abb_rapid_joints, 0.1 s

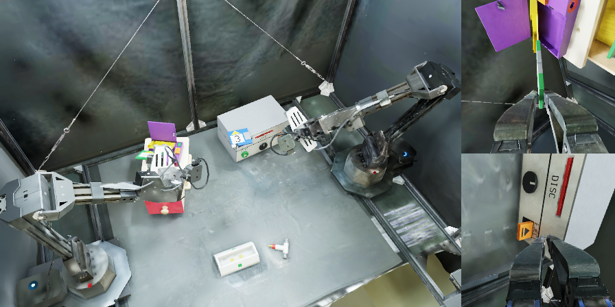R joints -20 -24 57 -53 42 -2, 202 -259 119, 63 20 -75, 71 25 66, 0. L joints 0 -7 35 62 82 -8, 195 212 214, 88 9 -47, -47 29 -83, 5. Camera -480 242 1075, 56 -24 -80, -39 -92 0
T_ROB_R: MoveAbsJ [-20.3,-23.9,57.2,-52.8,41.6,-2.0], vmax, fine, tool0;
T_ROB_R: g_MoveTo 0.0;
T_ROB_L: MoveAbsJ [0.2,-6.9,35.1,62.5,82.4,-8.3], vmax, fine, tool0;
T_ROB_L: g_MoveTo 4.8;

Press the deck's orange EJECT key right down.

T_ROB_R: MoveAbsJ [-20.5,-22.6,57.9,-52.3,43.1,0.8], vmax, fine, tool0;
T_ROB_L: g_MoveTo 0.0;
